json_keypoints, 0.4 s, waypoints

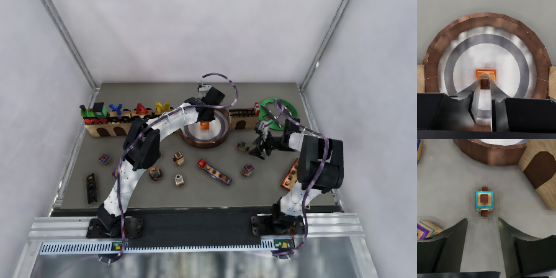R 322 -246 48, 37 78 -50, 91 -42 0, 51. L 473 -32 88, 72 3 -69, 5 -100 1, 13. Camera -184 -23 902, 54 -2 -84, -2 -100 2
{"right": {"points": [277.6, -339.6, 108.1, 290.0, -230.6, 47.9, 353.9, -260.6, 48.2]}, "left": {"points": [386.3, -35.5, 170.7, 473.6, -48.2, 87.7, 471.9, -15.2, 87.4]}}

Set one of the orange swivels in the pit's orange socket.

{"right": {"points": [277.6, -339.6, 108.1, 289.6, -230.4, 48.0, 354.3, -260.8, 48.2]}, "left": {"points": [385.4, -36.7, 170.0, 472.7, -43.2, 87.3, 471.6, -23.2, 87.0]}}
